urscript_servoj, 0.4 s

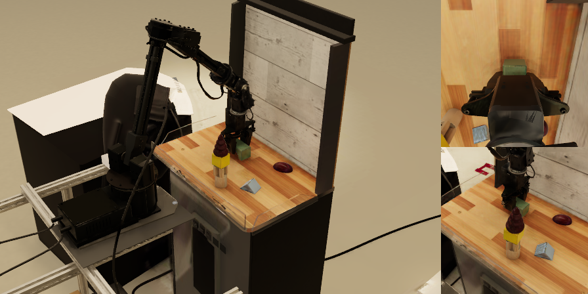R joints 11 22 20 3 48 -80, 324 65 26, 1 0 -100, 100 -1 1, 30. Camera -432 -883 775, 51 68 -53, 80 -60 0
servoj([0.1974, 0.3806, 0.3487, 0.0437, 0.8337, -1.4037])
rq_move(109)

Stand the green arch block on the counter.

servoj([0.1982, 0.3944, 0.3534, 0.0458, 0.8164, -1.4047])
rq_move(26)
